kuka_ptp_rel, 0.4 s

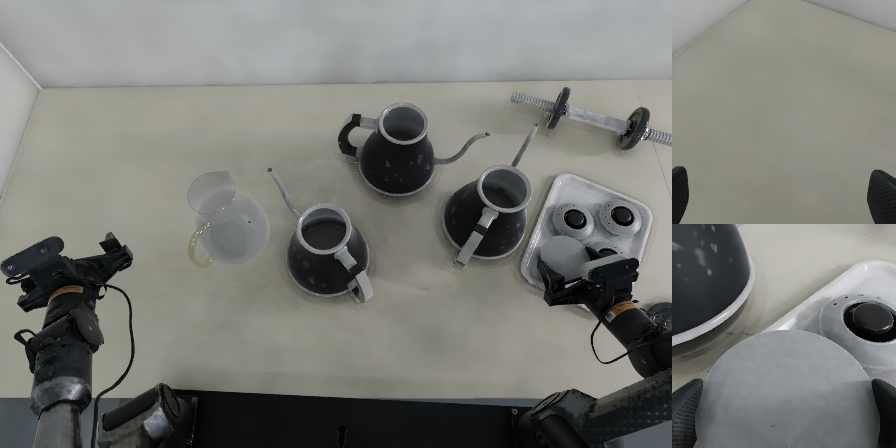R joints -53 117 -23 -72 -62 2, 294 -395 43, 82 26 -50, 30 -95 0, 88. L joints 30 55 -19 -6 3 5, 238 441 180, 71 42 -57, 51 -86 0, 98. Camera 4 -2 869, 40 4 -92, 3 -100 -3

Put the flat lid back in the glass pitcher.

R: PTP_REL {A1 0.10, A2 -7.59, A3 0.04, A4 -4.08, A5 2.39, A6 8.44}
R: GRIP(73.8)
L: GRIP(98.8)
